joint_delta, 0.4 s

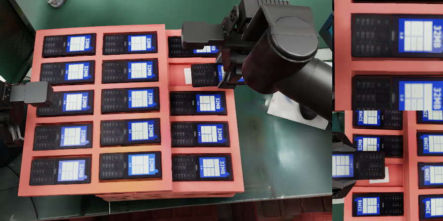R joints -53 -31 64 -95 25 57 88, 488 -129 218, -1 15 -99, 100 -4 -1, 55. L joints -54 64 -78 -94 2 23 -63, 432 336 138, -1 -17 -99, -100 4 0, 106. Camera 159 27 914, 34 -2 -94, -7 -100 0

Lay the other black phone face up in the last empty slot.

R482592524615507490464489 L500500500500500500500501
